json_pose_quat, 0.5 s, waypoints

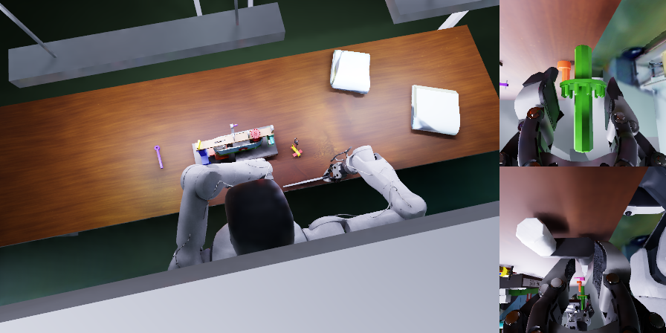R 265 -407 20, -5 49 -87, -100 -2 5, 19. L 271 67 82, -11 56 -82, -98 -19 0, 46. Camera 63 16 1425, 23 -4 -97, -20 -98 -1
{"right": {"position": [0.265, -0.407, 0.020], "rotation": [0.160, -0.687, 0.682, 0.195], "gripper": 0.019}, "left": {"position": [0.271, 0.067, 0.082], "rotation": [0.190, -0.735, 0.608, 0.231], "gripper": 0.046}}

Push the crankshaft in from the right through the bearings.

{"right": {"position": [0.266, -0.412, 0.054], "rotation": [0.153, -0.690, 0.682, 0.188], "gripper": 0.005}, "left": {"position": [0.273, 0.066, 0.084], "rotation": [0.189, -0.736, 0.609, 0.228], "gripper": 0.029}}
